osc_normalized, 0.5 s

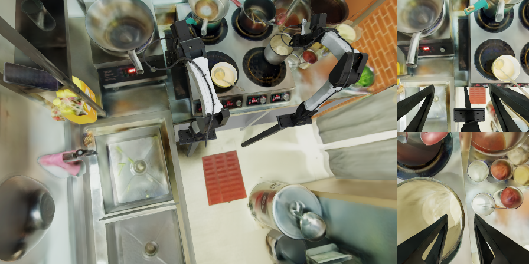R 436 -358 464, 48 -5 -88, -11 -99 0, 47. L 278 345 644, 45 1 -89, 1 -100 0, 98. Camera -212 437 1382, 21 -14 -97, -18 -98 10

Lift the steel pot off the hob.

[0.036, -0.002, -0.078, 0.004, 0.012, 0.003, 0.04, 0.000, 0.000, 0.000, 0.000, 0.000, 0.000, -1.00]
